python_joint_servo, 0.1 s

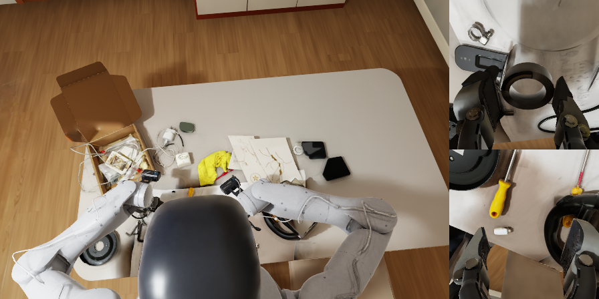R joints -12 -42 -1 -120 -17 40 79, 311 -133 145, 7 5 -100, 58 -82 0, 80. L joints 42 -39 -27 -104 25 32 -74, 367 237 80, 8 -3 -100, -23 -97 1, 52. Camera 74 -46 1225, 41 -1 -91, -6 -100 -2
right.servo_j([-0.206, -0.742, -0.014, -2.099, -0.294, 0.694, 1.372])
right.gripper.move(0.080)
left.servo_j([0.725, -0.674, -0.470, -1.814, 0.431, 0.563, -1.290])
left.gripper.move(0.052)

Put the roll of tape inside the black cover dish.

left.servo_j([0.825, -0.464, -0.504, -1.927, 0.363, 0.465, -1.192])
left.gripper.move(0.011)
